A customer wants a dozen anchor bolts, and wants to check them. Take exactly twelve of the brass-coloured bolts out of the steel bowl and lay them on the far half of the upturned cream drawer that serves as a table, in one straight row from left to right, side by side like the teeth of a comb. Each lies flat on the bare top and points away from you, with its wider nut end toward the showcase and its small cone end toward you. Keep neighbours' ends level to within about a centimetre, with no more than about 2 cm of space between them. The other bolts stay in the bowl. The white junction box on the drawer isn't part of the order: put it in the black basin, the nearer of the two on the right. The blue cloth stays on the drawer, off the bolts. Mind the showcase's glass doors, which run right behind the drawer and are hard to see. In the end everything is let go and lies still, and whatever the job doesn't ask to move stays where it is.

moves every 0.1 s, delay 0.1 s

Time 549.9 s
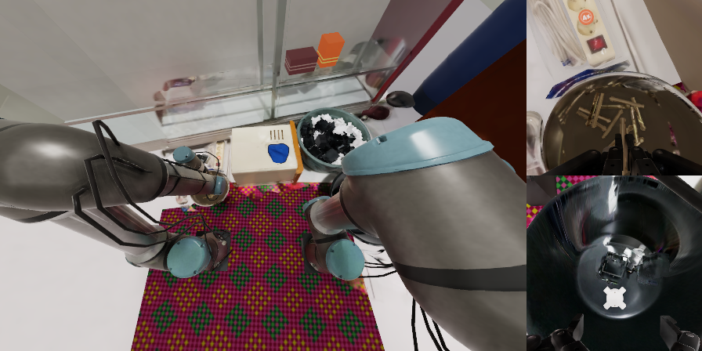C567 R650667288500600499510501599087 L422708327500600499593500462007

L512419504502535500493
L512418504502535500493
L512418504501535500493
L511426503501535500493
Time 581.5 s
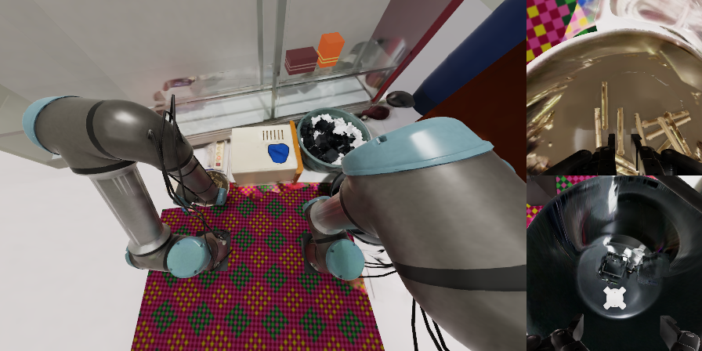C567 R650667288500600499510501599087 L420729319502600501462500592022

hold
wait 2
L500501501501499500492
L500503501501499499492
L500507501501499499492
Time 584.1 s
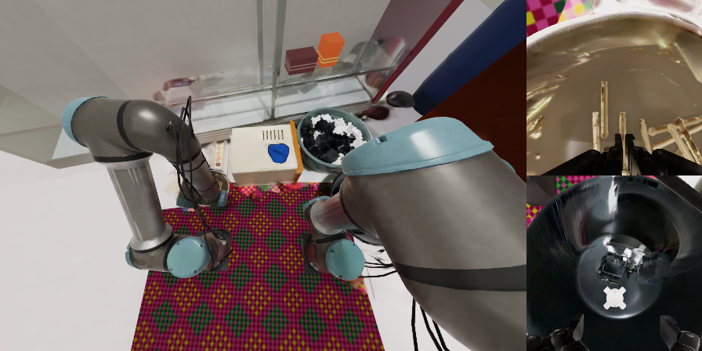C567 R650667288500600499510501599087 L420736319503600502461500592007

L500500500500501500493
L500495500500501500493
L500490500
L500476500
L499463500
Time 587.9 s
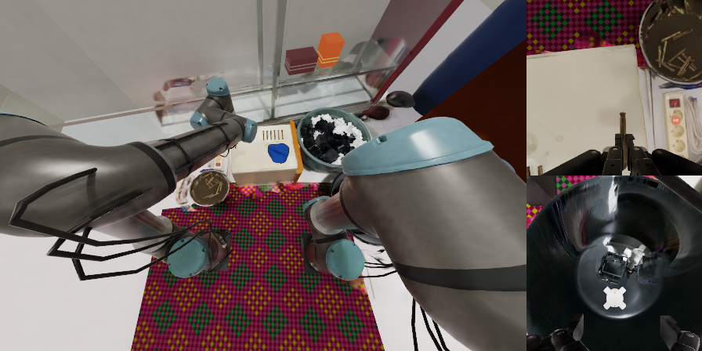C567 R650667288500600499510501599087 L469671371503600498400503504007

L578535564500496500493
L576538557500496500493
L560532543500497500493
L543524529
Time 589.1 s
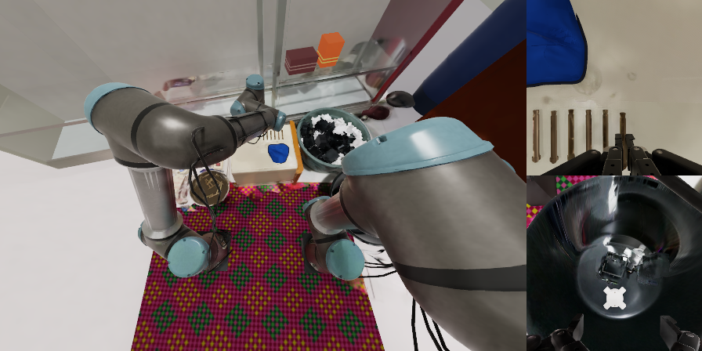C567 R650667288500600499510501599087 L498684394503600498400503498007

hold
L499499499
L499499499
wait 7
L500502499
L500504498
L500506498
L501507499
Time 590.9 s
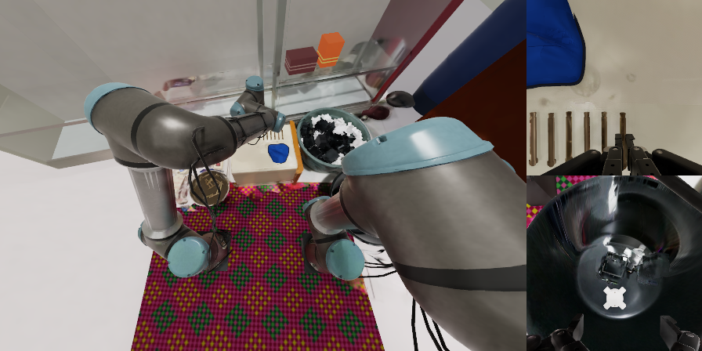C567 R650667288500600499510501599087 L498685393503600499400503499007

L501504500500500501514
L501503500
L500502500
hold
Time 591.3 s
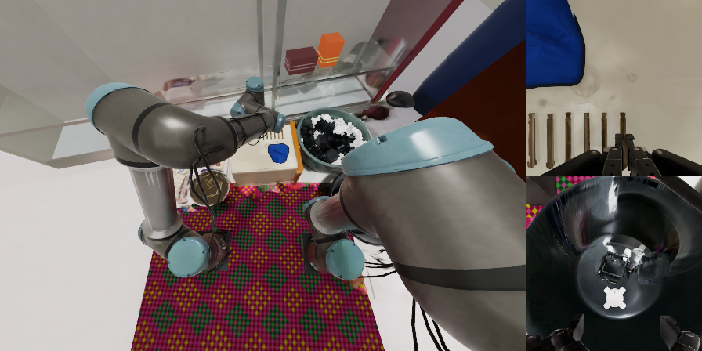C567 R650667288500600499510501599087 L498686393502600499400502499008

L500498500
L500494500499500500489
L499483500500492500504
L498473501500483501500
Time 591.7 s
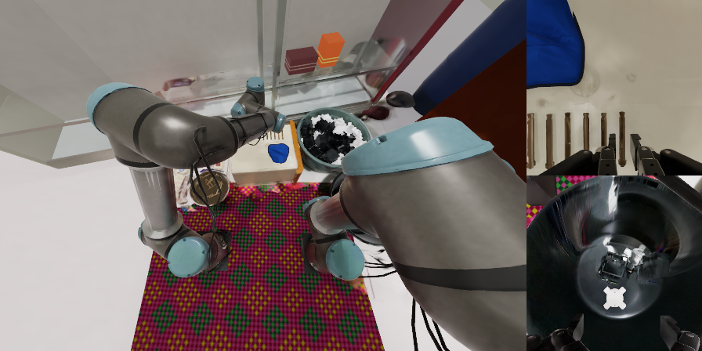C567 R650667288500600499510501599087 L498686393502600498400502498020

L490457501501476501500
L481445501502470502507
L470437501502473502505
L462434501502476502500
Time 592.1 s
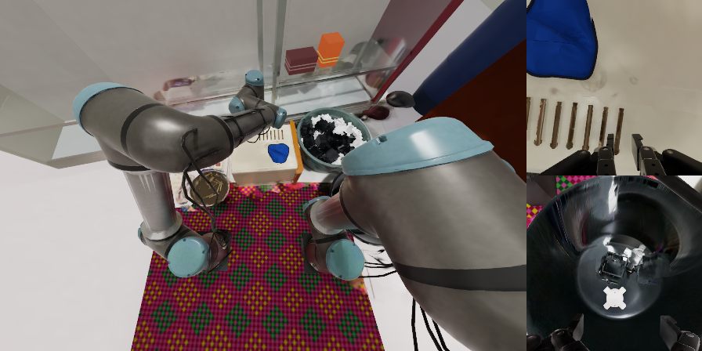C567 R650667288500600499510501599087 L495676393501600499402500478024

L461439501501483501500
L462445501501490501500
L469457501500494500500
L476467500
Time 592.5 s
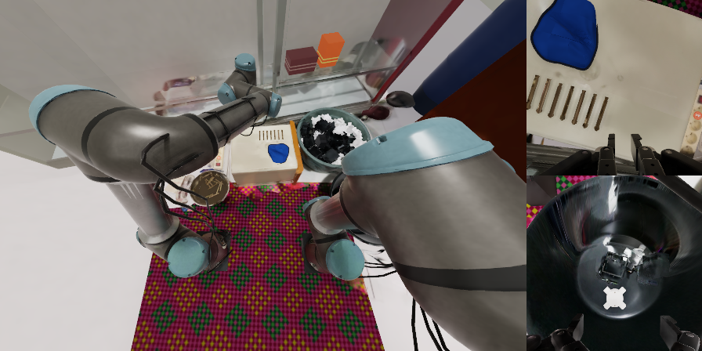C567 R650667288500600499510501599087 L486662393499600500406499466022

L484478500
L491486500
L495492500
L498495500
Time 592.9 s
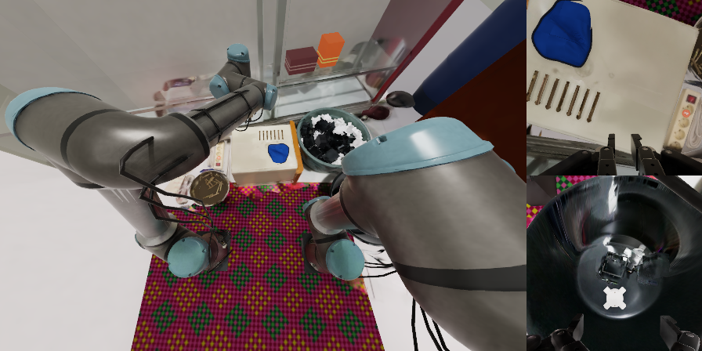C567 R650667288500600499510501599087 L482658393499600500407499464022

L499497500
L499497500
L500498500
hold
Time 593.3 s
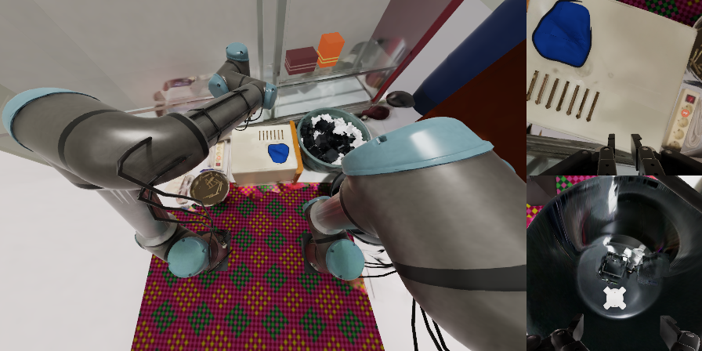C567 R650667288500600499510501599087 L482657393499600500407499464022

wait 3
L497502499500499500500
L487507497500494500500
L472515492500487500500
L455524484500478500500
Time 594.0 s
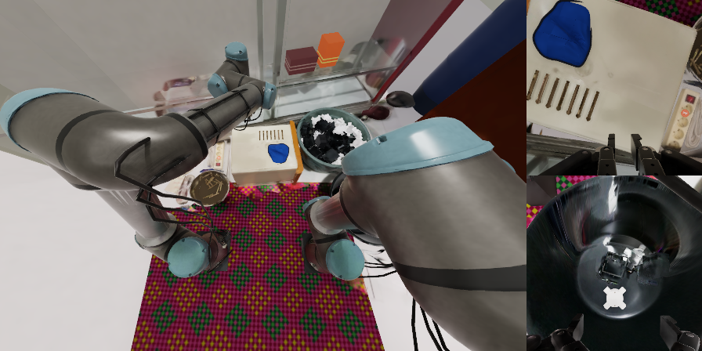C567 R650667288500600499510501599087 L481657393500600500407500463022

L437533475500469500500
L421541465500460501500
L408548453500452501500
L399553441500446501500
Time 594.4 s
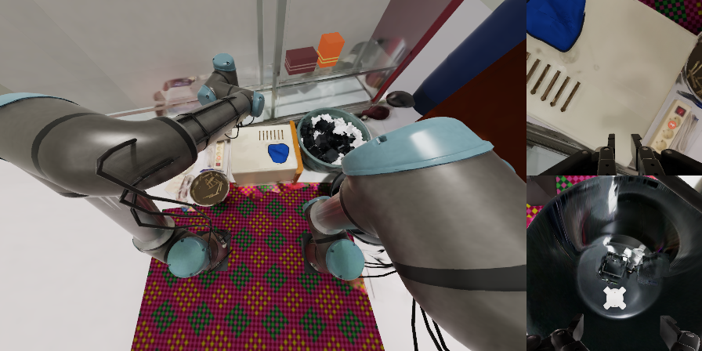C567 R650667288500600499510501599087 L467664388500600500418500442022

L420542451500457500500
L418544440500454500500
L416545430500451500500
L411549415500445500500
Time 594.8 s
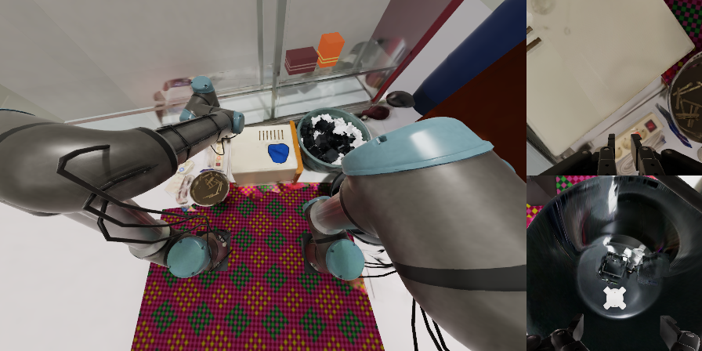C567 R650667288500600499510501599087 L446675376500600500447500415022

L429539429500455500500
L430539420500453500500
L434538413500452500500
L435539403500449500500
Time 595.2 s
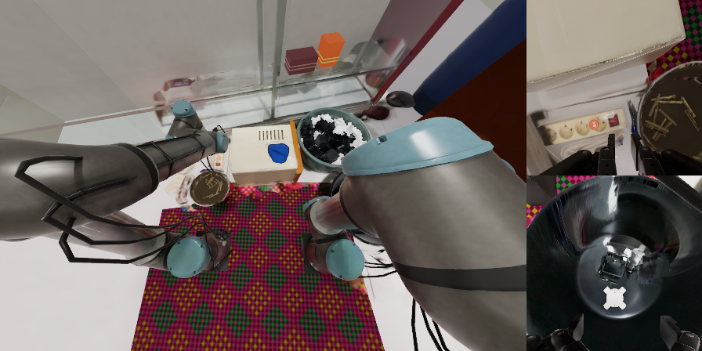C567 R650667288500600499510501599087 L427685358500600500485500401022

L439537398500448500500
L447534400500451500500
L457528409500456500500
L467523423500464500500
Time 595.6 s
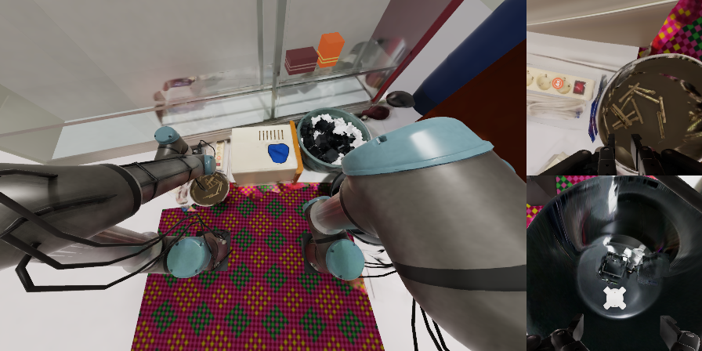C567 R650667288500600499510501599087 L412694335500600500527500404022

L477516442500474500500
L486510462500483500500
L492506478499490500500
L496503488499495500500
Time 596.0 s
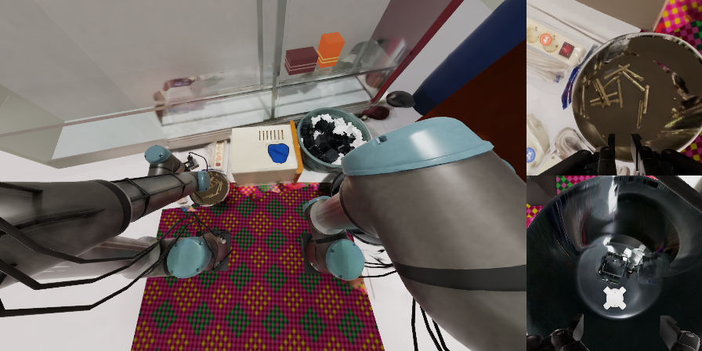C567 R650667288500600499510501599087 L406698320500600500549500413022

L498502494
L499501497
L500501497
L500501498
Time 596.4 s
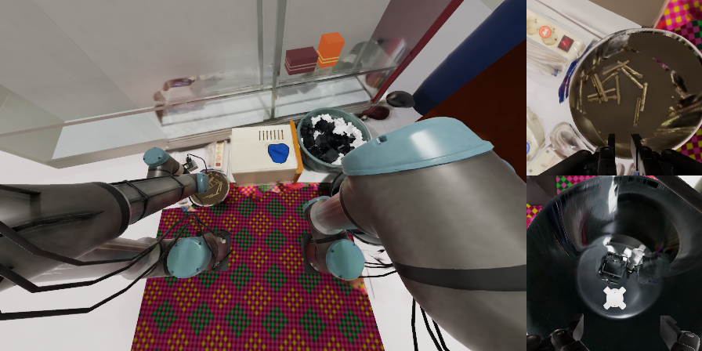C567 R650667288500600499510501599087 L405699318500600499552499415022

hold
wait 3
L501505501
L504518500500502502500
L507537499499505503500
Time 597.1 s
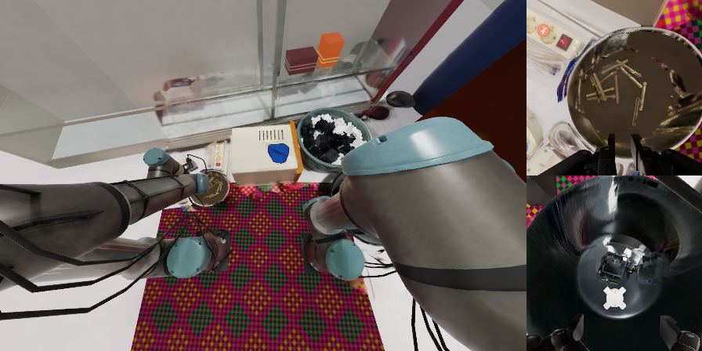C567 R650667288500600499510501599087 L405699317500600499552499415022

L511555495498507505500
L513569489497509506500
L514575482496511507500
L513573477496511508500
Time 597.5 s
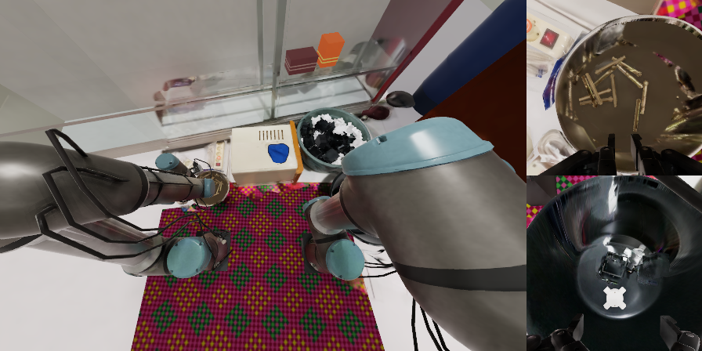C567 R650667288500600499510501599087 L407711316496600498548500412022

L511563475497510507500
L508548478498508506500
L505531484498505504500
L503518490499503502500
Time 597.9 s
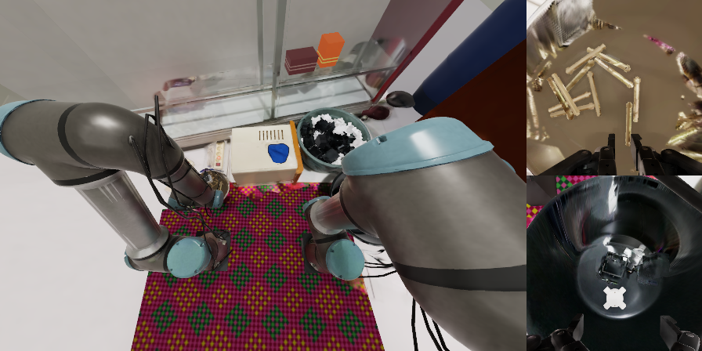C567 R650667288500600499510501599087 L410726311490599495540500409022

L501509495
L501504498
L500502499
hold
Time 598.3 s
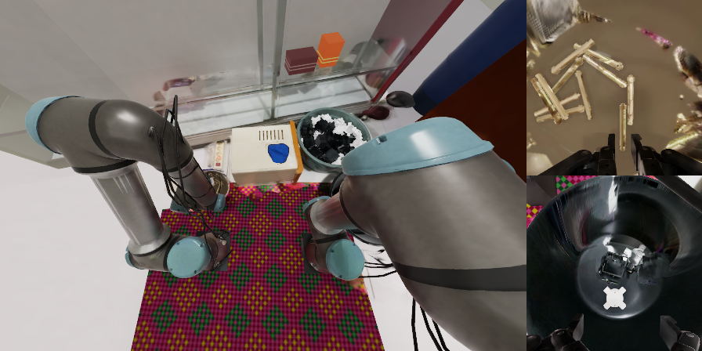C567 R650667288500600499510501599087 L410729309489599495539499408022

hold
hold
hold
hold
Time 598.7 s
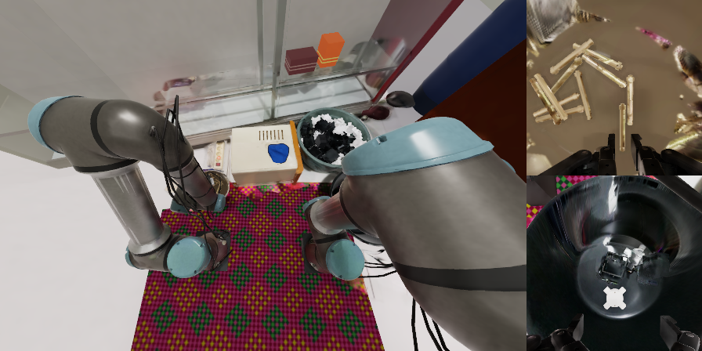C567 R650667288500600499510501599087 L410730309489599495539500408022

L500503500500500500492
L500506500500500501492
L499508500500500501492
L499509500
L499509500
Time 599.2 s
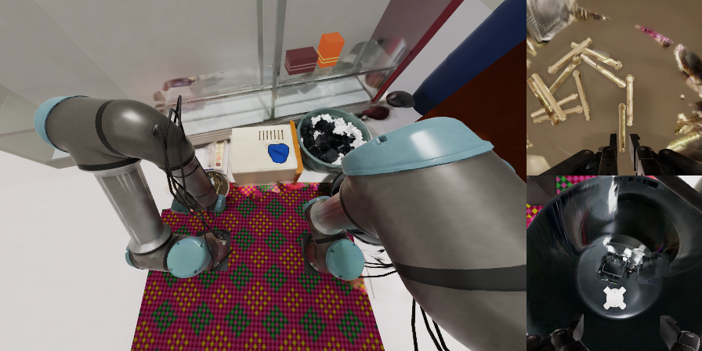C567 R650667288500600499510501599087 L410731309488599495538500408014

L499508500
L500507500
L500507501
L500506501
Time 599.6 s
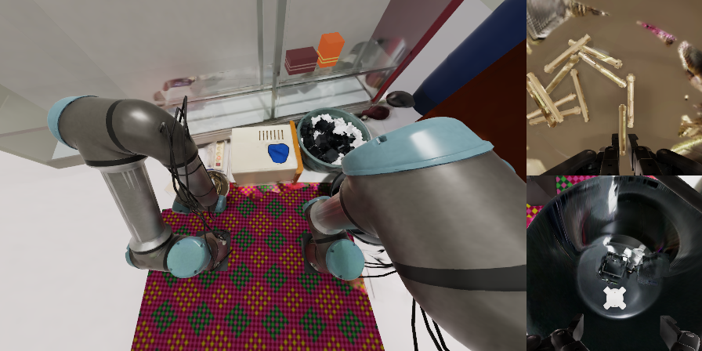C567 R650667288500600499510501599087 L410733309488599495538500408014

L500506501
L499505501
L499505500
L499505500
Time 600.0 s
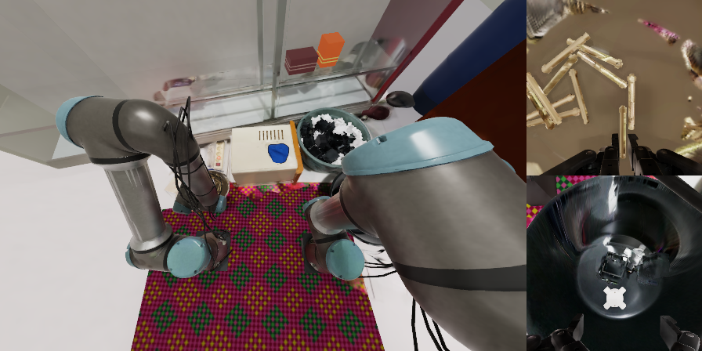C567 R650667288500600499510501599087 L410734309488599495538500408014

L499505500
L500503500500500500495
L500502499500500500495
L500501500500500500486
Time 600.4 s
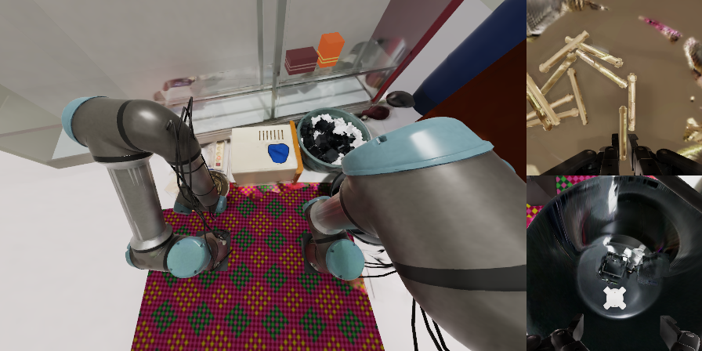C567 R650667288500600499510501599087 L410735309488599495538500408014

L500501500500500500486
L500501500500500500488
L500500500500500500491
L500500500500500500493
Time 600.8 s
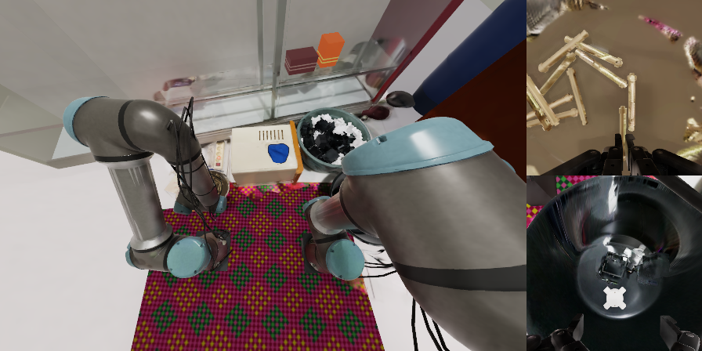C567 R650667288500600499510501599087 L410735308488599495538500408007

L500500500500500500493
L501495500500500500493
L501490500
L502476501
L503464501
L504446502500492500493
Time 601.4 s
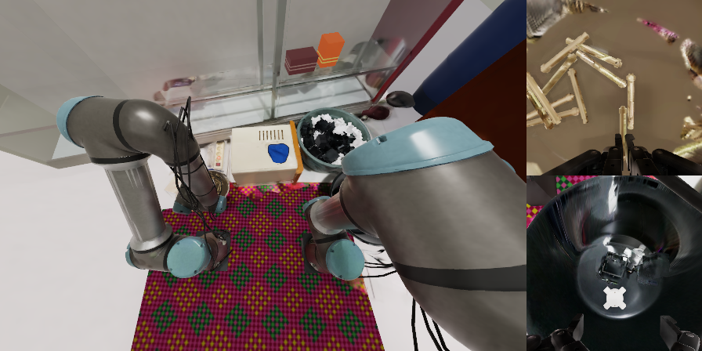C567 R650667288500600499510501599087 L410732309488599495538500408007

L505433503499483500493
L512426511499475500493
L520424518499470500493
L528425526499468500493
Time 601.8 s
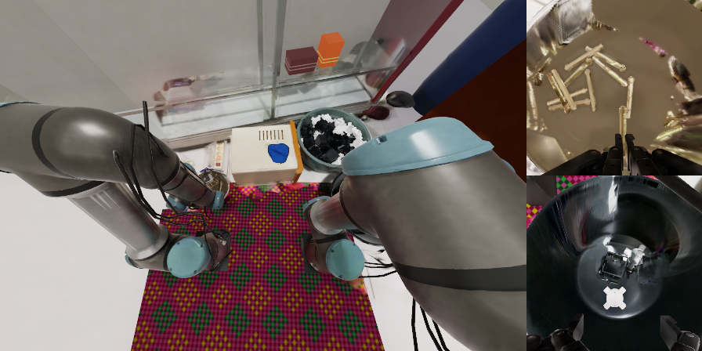C567 R650667288500600499510501599087 L412717310489599492551499414007

L534426532499466500493
L538428536499466499493
L540429538499465499493
L542429539499465499493
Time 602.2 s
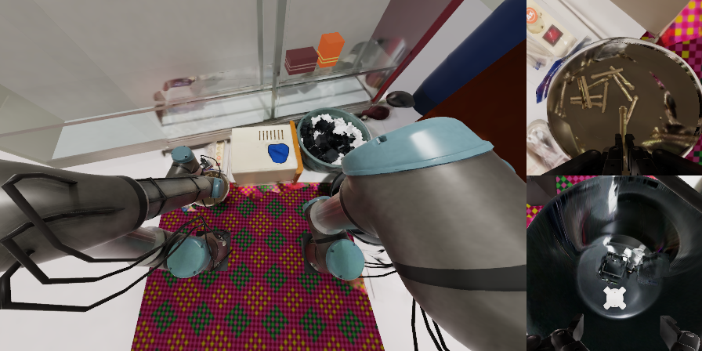C567 R650667288500600499510501599087 L419702317491599489570498429007

L542429539499465500493
L542430540498465500493
L542430540498466500493
L538437536498466500493
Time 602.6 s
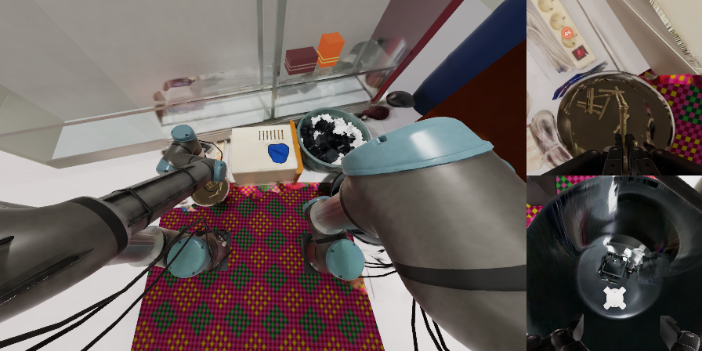C567 R650667288500600499510501599087 L429685327495599486588498452007

L534444531499466500493
L526457524499470500493
L519468517499474500493
L512479511499482500493
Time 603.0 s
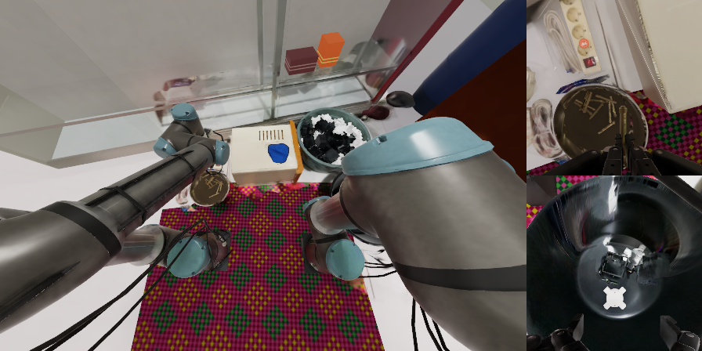C567 R650667288500600499510501599087 L437671335500599484598497481007

L507487506500488500493
L504493504500493500493
L502496502500497500493
L502497501
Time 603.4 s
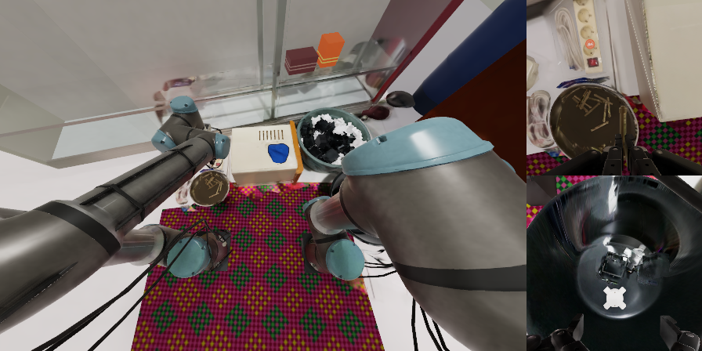C567 R650667288500600499510501599087 L439669336501599484599497490007

L501498500
hold
hold
hold
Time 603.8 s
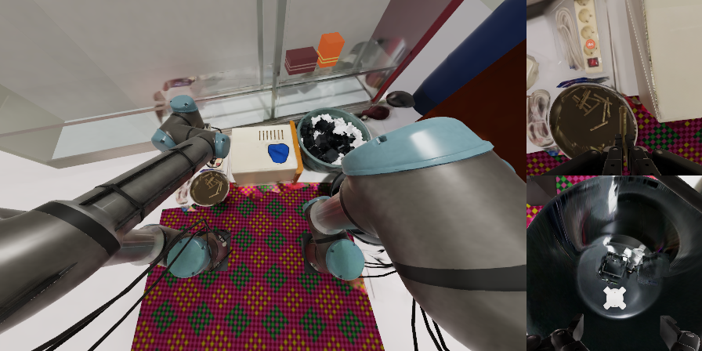C567 R650667288500600499510501599087 L439668337501599484600497491007

L505500507
L518500527500499500493
L538502554500497500493
L562507583500495500493
L586516605500494500493
L573515587500495500493
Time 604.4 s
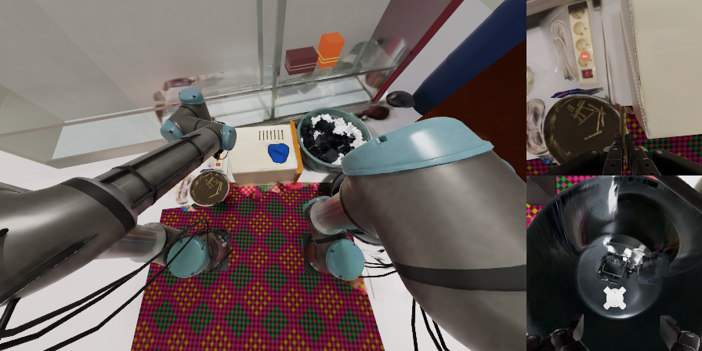C567 R650667288500600499510501599087 L447668348502599484600497493007

L587525593500495500493
L596534592500495500493
L578530572499496500493
L584536570499495500493
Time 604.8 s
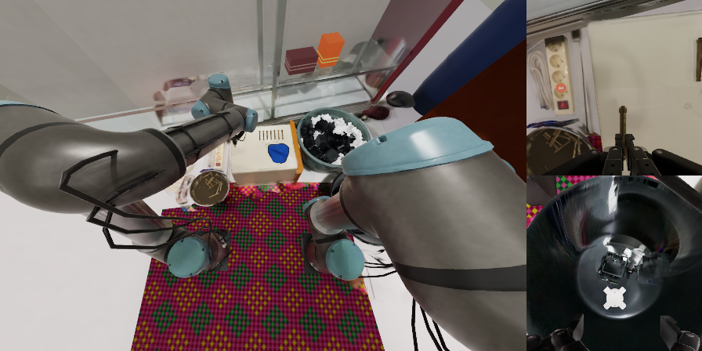C567 R650667288500600499510501599087 L468673371502599484600497497007

L578538560499496500493
L566534548499496500493
L548526533
L529517519
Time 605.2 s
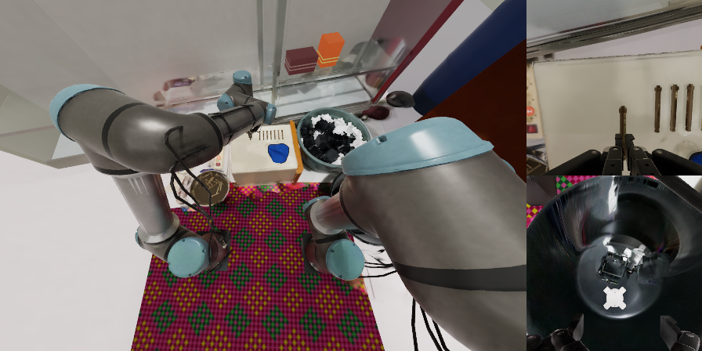C567 R650667288500600499510501599087 L486681386503599484600497501007

L516510510
L507506504
L503504502
L501503501
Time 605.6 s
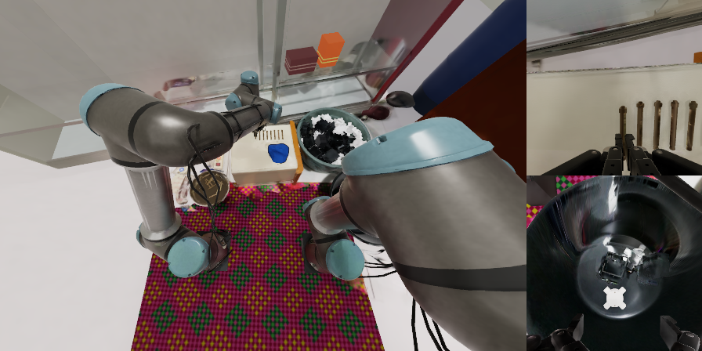C567 R650667288500600499510501599087 L492683389503599484600497502007

L500503500
hold
hold
hold
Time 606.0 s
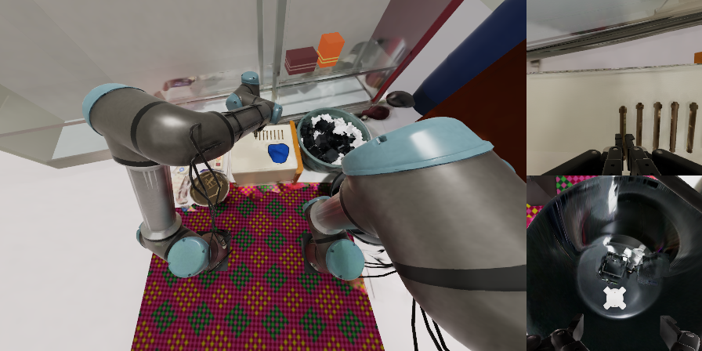C567 R650667288500600499510501599087 L492684389503599483600497502007

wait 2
L499501500
L499503501
L499504501
L500506501
L500506500
L500506500
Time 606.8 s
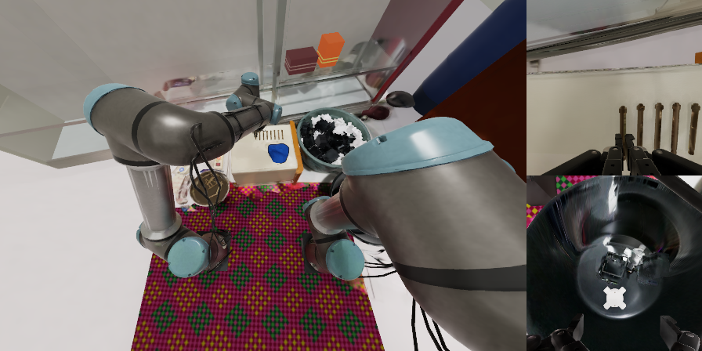C567 R650667288500600499510501599087 L492685389503599483600497502007

L500505500
L500504500
L500502500500500500514
hold
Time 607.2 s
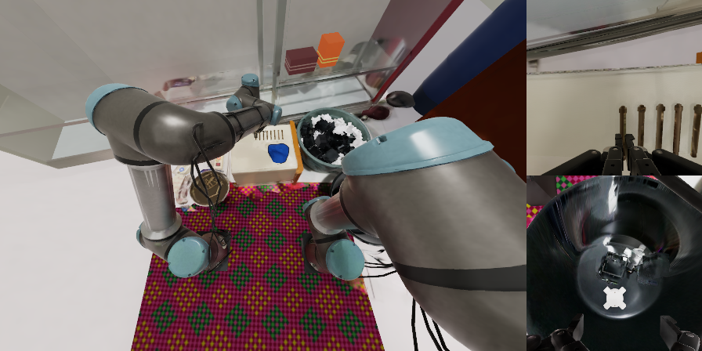C567 R650667288500600499510501599087 L492686389503599483600497502007

hold
hold
L500496501
L500493501500500500490
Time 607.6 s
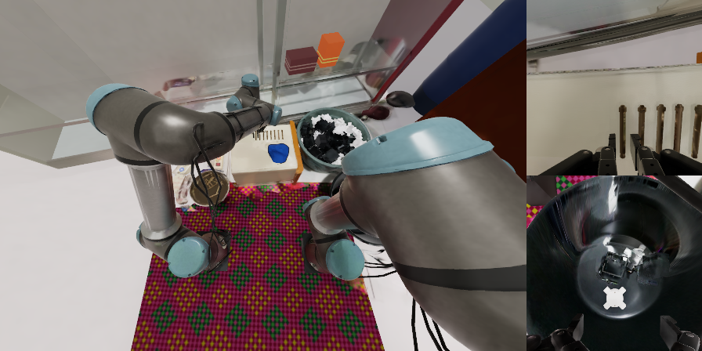C567 R650667288500600499510501599087 L492686389503599483600497502020

L499482503505507500504
L498472504509515500500
L491456499513521501500
L486444492515526501507
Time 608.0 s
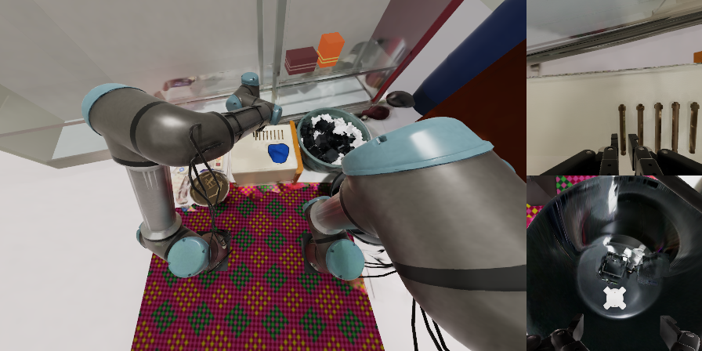C567 R650667288500600499510501599087 L492683390503599486600497497016

L478437483513522501505
L472434477511518501500
L471439475507512500500
L472446476504507500500
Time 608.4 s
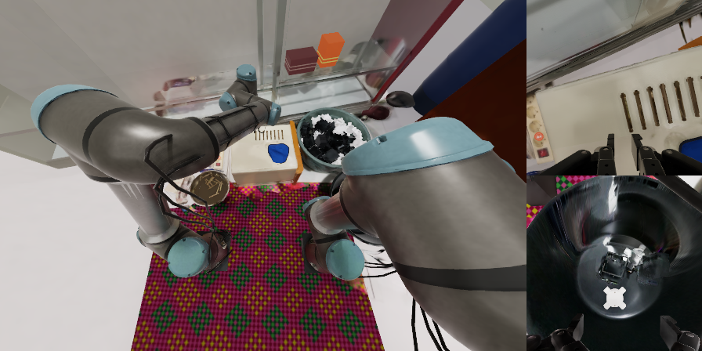C567 R650667288500600499510501599087 L487670387500600497598499478023

L477458480502504500500
L482468484
L488479490
L493487494
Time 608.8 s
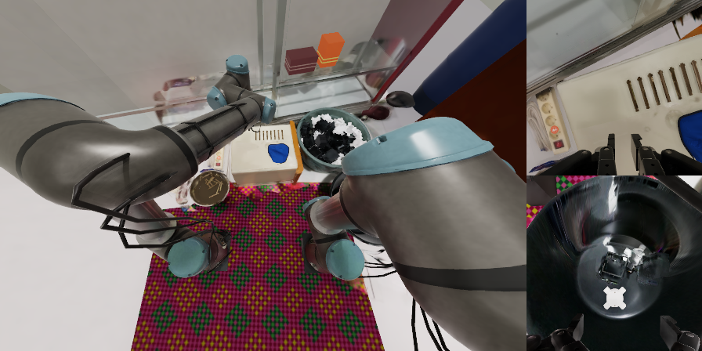C567 R650667288500600499510501599087 L482659382500600499597500474022

L496492497
L498495498
L499497499
L499498499
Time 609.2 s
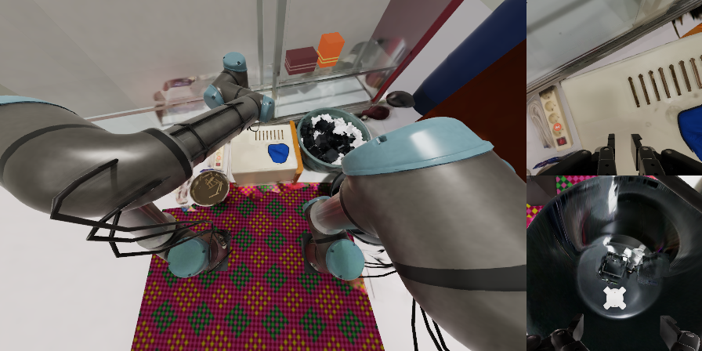C567 R650667288500600499510501599087 L480657381500600499596500473022

hold
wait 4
L496503500
L484510496500502500500
L466520491500505500500
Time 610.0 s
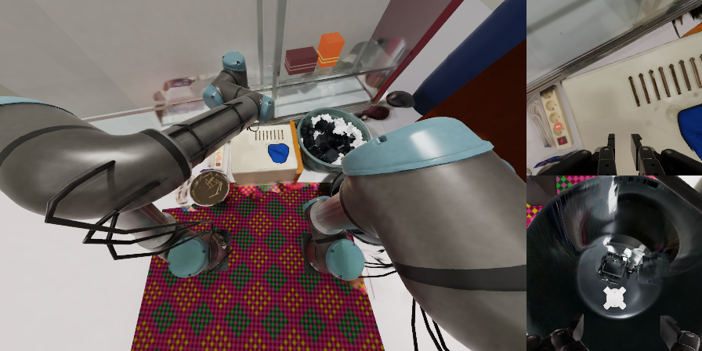C567 R650667288500600499510501599087 L480656380500600499596500473022

L444532482500509500500
L422543471500513500500
L404553458500517500500
L390560443500520500500
